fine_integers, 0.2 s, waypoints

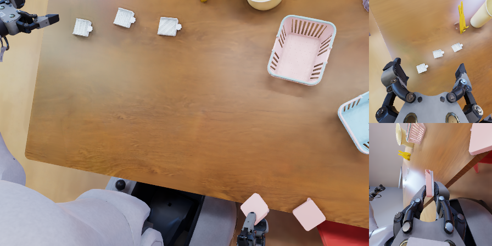R 132 -321 61, 90 21 -38, -21 -56 -80, 17. L 452 344 238, 77 -23 -59, -26 -97 3, 121. Camera 323 -276 854, -4 26 -97, 35 -90 -26
13175,-32148,6127,-19924,8703,-11619,1712,45217,34389,23785,26594,-3273,13392,12060

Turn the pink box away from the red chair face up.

13515,-32321,6337,-22608,4229,-14210,1169,45216,34389,23785,26594,-3273,13392,12060
